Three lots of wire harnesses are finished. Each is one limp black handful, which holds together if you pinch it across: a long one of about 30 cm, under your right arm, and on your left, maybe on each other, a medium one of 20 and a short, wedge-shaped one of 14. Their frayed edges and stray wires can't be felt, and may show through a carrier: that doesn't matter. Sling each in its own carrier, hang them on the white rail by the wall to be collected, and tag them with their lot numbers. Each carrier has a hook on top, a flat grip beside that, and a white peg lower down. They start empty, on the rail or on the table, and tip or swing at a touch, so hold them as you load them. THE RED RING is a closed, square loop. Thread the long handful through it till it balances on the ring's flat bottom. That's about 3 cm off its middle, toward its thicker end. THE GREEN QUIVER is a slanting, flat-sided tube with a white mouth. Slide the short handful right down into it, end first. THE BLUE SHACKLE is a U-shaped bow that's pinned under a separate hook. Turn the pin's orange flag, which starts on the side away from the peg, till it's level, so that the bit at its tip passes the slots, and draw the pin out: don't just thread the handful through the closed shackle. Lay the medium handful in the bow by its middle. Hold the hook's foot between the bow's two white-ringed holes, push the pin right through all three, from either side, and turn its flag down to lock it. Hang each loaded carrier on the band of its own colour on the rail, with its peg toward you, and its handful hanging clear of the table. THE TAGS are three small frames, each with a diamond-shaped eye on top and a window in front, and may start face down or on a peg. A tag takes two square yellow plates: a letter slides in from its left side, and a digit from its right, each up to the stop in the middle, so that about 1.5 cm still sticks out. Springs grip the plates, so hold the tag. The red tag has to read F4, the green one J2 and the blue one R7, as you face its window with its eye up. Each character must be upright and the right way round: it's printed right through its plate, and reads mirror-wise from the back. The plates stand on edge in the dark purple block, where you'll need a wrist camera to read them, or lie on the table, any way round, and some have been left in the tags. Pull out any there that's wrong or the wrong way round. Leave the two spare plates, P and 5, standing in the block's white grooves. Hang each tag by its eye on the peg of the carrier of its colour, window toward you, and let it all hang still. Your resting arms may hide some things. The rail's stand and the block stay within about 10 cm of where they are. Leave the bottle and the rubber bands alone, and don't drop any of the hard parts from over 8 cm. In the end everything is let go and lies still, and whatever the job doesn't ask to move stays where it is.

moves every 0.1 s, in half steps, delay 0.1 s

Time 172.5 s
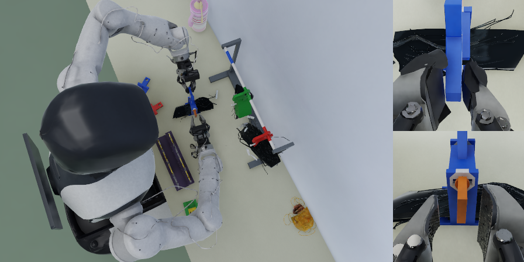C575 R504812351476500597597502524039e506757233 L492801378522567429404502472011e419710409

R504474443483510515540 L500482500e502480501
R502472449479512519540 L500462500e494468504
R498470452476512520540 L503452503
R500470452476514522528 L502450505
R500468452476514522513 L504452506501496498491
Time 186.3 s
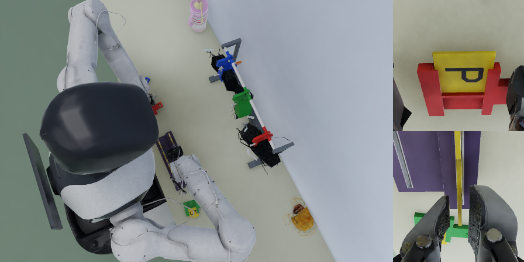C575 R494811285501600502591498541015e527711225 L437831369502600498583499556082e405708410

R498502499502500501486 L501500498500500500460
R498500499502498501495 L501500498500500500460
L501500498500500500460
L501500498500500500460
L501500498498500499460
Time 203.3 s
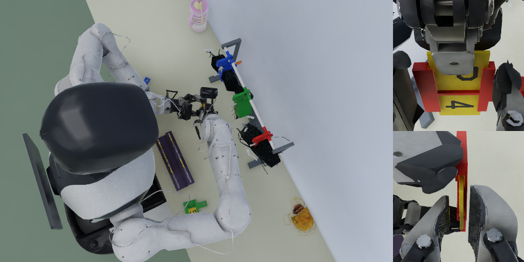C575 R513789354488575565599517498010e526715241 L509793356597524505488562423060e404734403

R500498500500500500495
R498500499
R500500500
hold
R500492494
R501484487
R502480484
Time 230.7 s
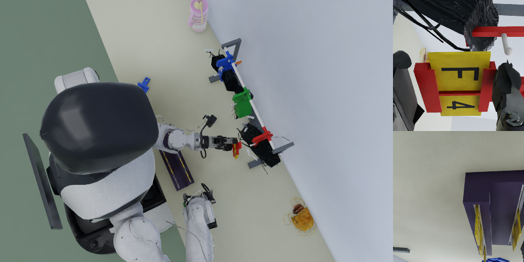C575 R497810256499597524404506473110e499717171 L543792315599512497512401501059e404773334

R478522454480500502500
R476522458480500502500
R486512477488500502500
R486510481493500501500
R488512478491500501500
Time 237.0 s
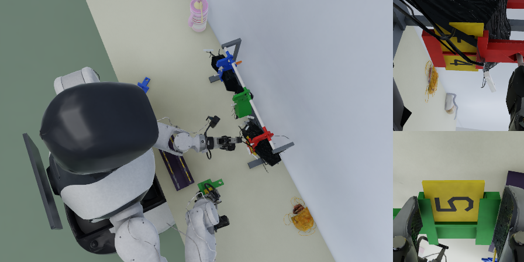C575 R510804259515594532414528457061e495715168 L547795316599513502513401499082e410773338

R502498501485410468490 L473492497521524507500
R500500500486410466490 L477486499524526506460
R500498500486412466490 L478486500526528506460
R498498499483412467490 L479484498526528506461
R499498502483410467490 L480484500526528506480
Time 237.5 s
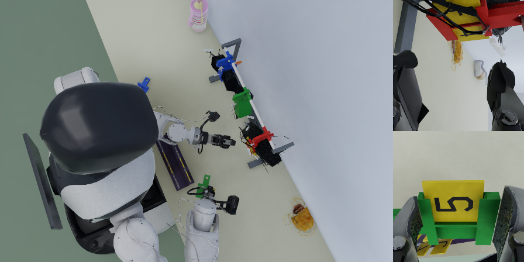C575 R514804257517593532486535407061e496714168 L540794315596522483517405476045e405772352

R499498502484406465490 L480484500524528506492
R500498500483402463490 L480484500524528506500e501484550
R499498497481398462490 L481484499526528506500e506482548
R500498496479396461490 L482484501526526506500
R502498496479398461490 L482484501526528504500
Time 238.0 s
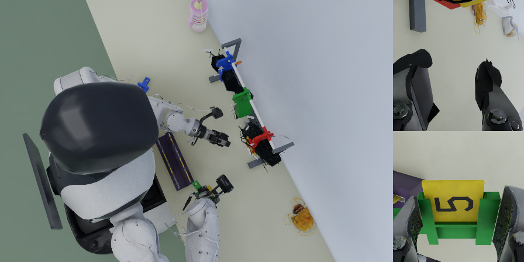C575 R517803259518592534568513428061e498712170 L534792314587535465514414451032e406768366

R500498500482408464490 L480484500526528506500
R499498502486410466490 L482484501526528506500
R499498502485410468490 L483484499524528504500
R506492526504452474490 L482486501526528506500
R512488555525490482490 L480486500526528506500
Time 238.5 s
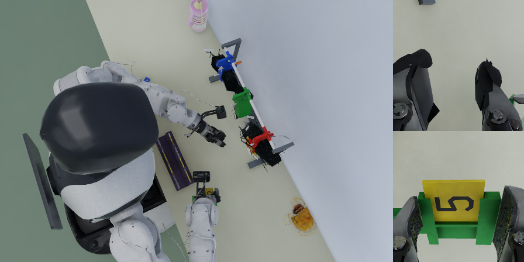C575 R518801263519591537598479502061e501710171 L528789313573549453504428431032e412761379

R505490561531500487490 L482482501526528504500
R503492560531500487490 L480486500526528506500
R504492558530500486490e527504524 L482484501526528506500
R504492558529498488490e533506531 L482484501526528506500
R504492558529498488490 L485484500524528504500e534474516
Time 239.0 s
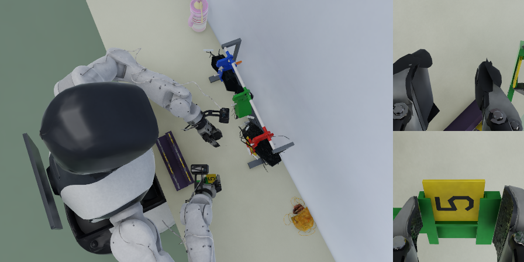C575 R521797279530573561594465495061e505712175 L522787313556566449489445417032e420752388

R508494560530500486490 L483486499524528504500e536476513
R504494562531498487490 L482486497524528506500
R504492562531498487490 L482484497524528506500
R505494554527498487490 L486486498522524505500
R502494546524498490490 L490490498518520503500
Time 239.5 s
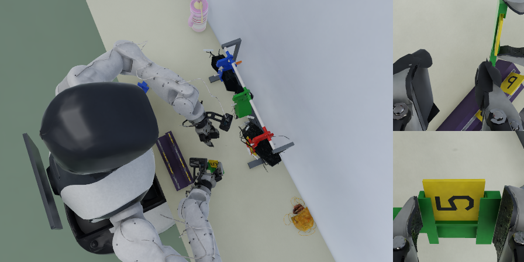C575 R523794293538548579588456485061e512717185 L516785313539579453470463412032e429745392

R504496538518500492490 L493494497514518504500
R502498522510500496490 L498496499508510501500
R501498518510500498490 L505506498
R505494519510500496490 L505514493502502501500
R502496520510500496490 L506516492
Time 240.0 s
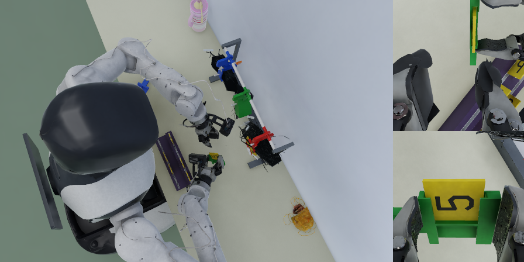C575 R524793300540535585586453479061e515724190 L515785312533584456462470413032e435742392

R501496518509500495490e493524501 L505512493
R500496515508500497490e490524498 L505510493503500499500
R504496512507502499490 L505512493
R504496512508502497490 L505512493502502501500
R503496514508500497490 L504510495
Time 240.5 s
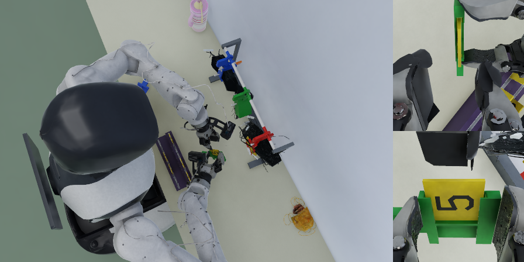C575 R524793304541528587584452475061e514728192 L516788310532585457461471413032e436743390

R501498507 L503504497
Re494506493
hold
hold
hold
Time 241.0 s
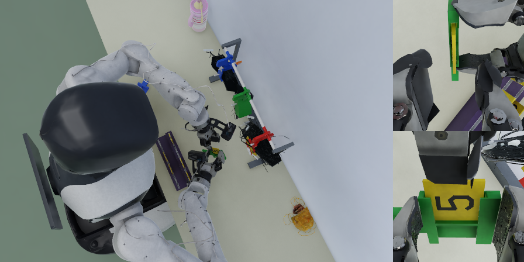C575 R524793305541525588584452475061e514730192 L517789310531585458461471413032e437743390

hold
L503510499501500498483
L507520499503502497483
L505522493503502499490
L506520492
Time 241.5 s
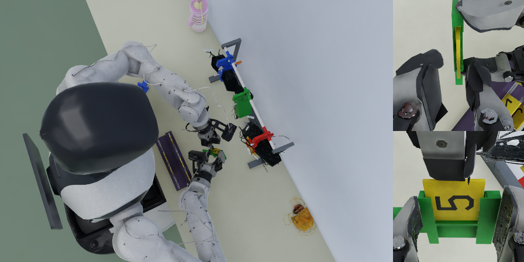C575 R525793305541525588584452474061e514730192 L518791310533585459460473413016e437743389

L505518493
L503518493
L500510494
L499504497
L500502500500500500485
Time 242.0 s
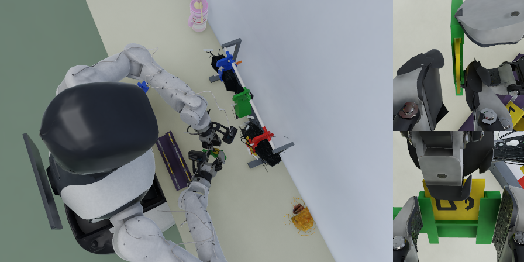C575 R525792305541525588584452474061e514730192 L519794308532585459459473413015e439745387

L500502500500500500485
L498502499500500500495
L498502504
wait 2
L497494507
L494484510
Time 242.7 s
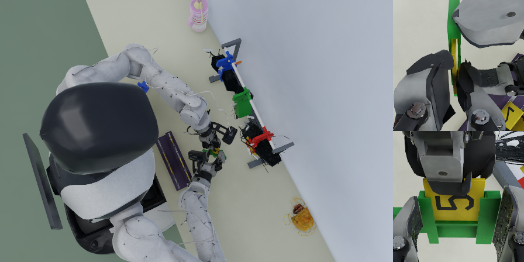C575 R525792305541525588584452474061e514730192 L519794308532585458459473413002e438744387

L490480513
R504506495 L492476514
R508510492 L492474514
R508510490 L493474512
R508512490 L495476513
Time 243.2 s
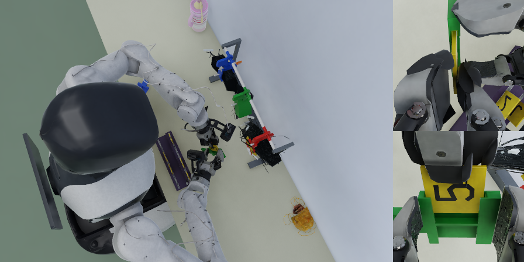C575 R523791306540523589584452475061e514730192 L516790310532585458459473413002e437743390

R508510492 L495476513
R505508493 L496484509
R497496503 L498492499
R496496505 L499494493
R497496503 L498494495
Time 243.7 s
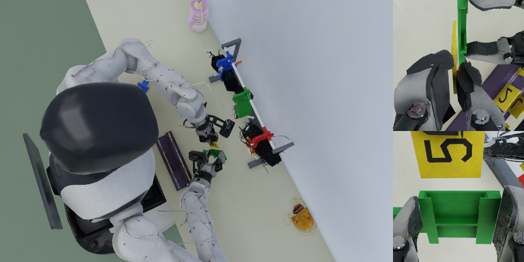C575 R525793304542525587584452474060e514730192 L515787313533585459460474412002e435741392

R497496503 L498494495
R498498504 L500496496
hold
hold
hold
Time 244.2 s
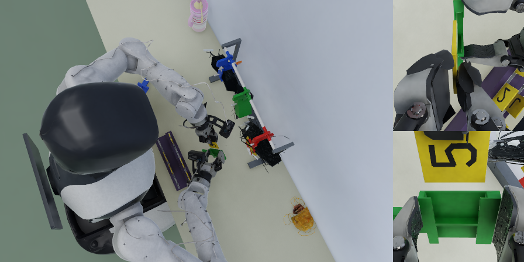C575 R524792305541525588584452474060e513730192 L515786313532585459459473413002e436741392

hold
R514508488504502502490 L480498502506508502499
R525518476506502500490 L458496506514518504499
R534528464506504500490 L449510503519524506499
R534528466508506501490 L448522495521528507499
R535528467508506501490 L445528492521530507499
R533528468506504502490 L447526493522530505499
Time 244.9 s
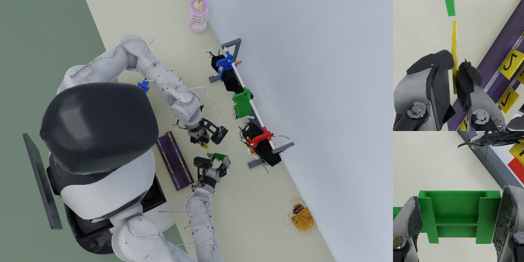C575 R531797299543519588583454469060e511732189 L504788313521592466445483418002e438738393

R534528466506504500490 L447528493521530507499e530470502
R533526468508504501490 L446528490521530507499e534464501
R534528466506504500490 L448526495524530506499
R534526466506504500490 L446526495523530507499
R519518480 L447528493521530507499
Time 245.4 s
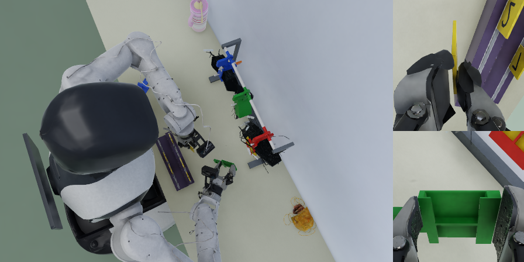C575 R539803291545512588583458463060e509735188 L490795312508598481426493433002e444732392

R508510492 L447528493521530507499e544468484
L467516495514518504499e538458492
L476512501513516501499
L470516498514518504499
L466518494513520505499e534472480
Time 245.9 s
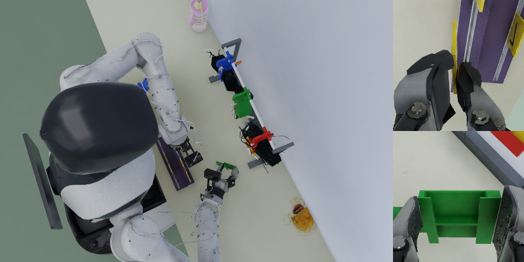C575 R541805289546512588583458462060e508736188 L480800311501600495414498449002e452727389

L482510497507512503499e531462487
L496512505504506500499
L497518503
L495520502504502502499e519476491
L494518500e525468487
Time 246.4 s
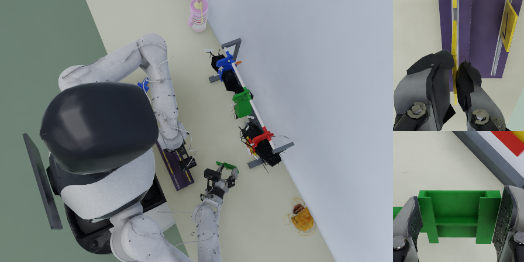C575 R541805289546512588583458462060e508736188 L475804310499600500410499456002e457723386

L502514505505504498499
L498516506
L497516501
L497512501e515478491
L500506500e515476491
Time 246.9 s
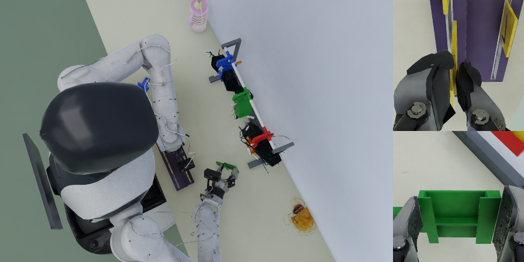C575 R541805289546512588583458462060e508736188 L474807310498600501409499458002e461720384

L504502506
hold
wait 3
L508504506
L513506510501500503499
L510504508
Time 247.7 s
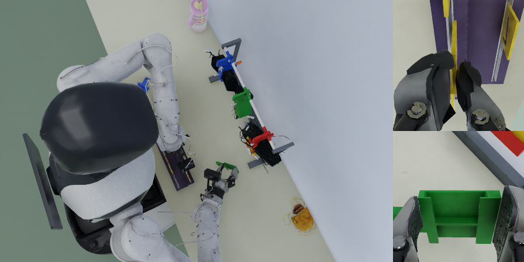C575 R541805289546512588583458462060e508736188 L475808310498600502409499458002e462717383

L503506503
L499508502e509486495
L498510499e509484493
L501508503
L499508502
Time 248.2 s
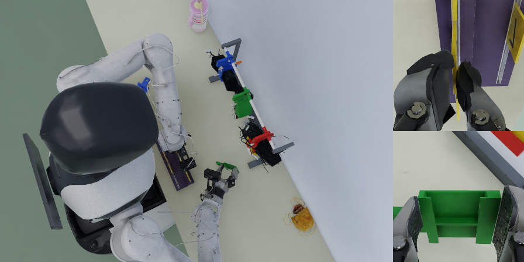C575 R541805289546512588583458462060e508736188 L476810311498600502409499458002e463715382

L499508502
L498508499
L498510499
L498510499
L498508499
L497508501
L501506503
